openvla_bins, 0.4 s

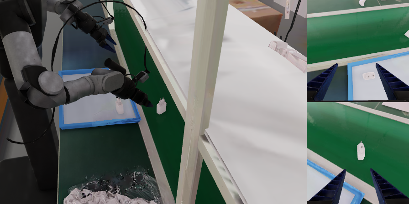R -27 2 1318, 53 26 81, 69 42 -59, 62. L -210 -298 1572, 73 52 43, 6 58 -81, 99. Camera 843, 1 -82 -58

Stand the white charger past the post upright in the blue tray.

134 131 126 127 125 126 148 128 128 128 128 128 128 245
